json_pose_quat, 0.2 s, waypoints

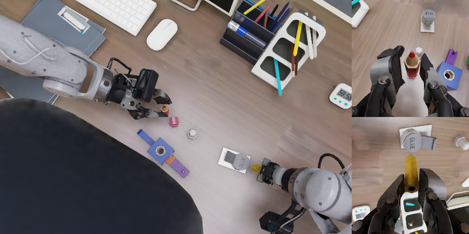R 319 -226 157, 2 31 -95, -21 93 30, 19. L 315 67 174, 26 -87 -42, -96 -29 0, 21. Camera 194 -44 967, 15 9 -98, 54 -84 0
{"right": {"position": [0.319, -0.226, 0.157], "rotation": [0.025, -0.105, 0.982, 0.155], "gripper": 0.019}, "left": {"position": [0.315, 0.067, 0.174], "rotation": [0.321, 0.675, -0.503, 0.434], "gripper": 0.021}}

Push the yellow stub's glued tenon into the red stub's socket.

{"right": {"position": [0.318, -0.227, 0.157], "rotation": [0.025, -0.104, 0.983, 0.152], "gripper": 0.000}, "left": {"position": [0.313, 0.066, 0.174], "rotation": [0.399, 0.761, -0.362, 0.363], "gripper": 0.000}}
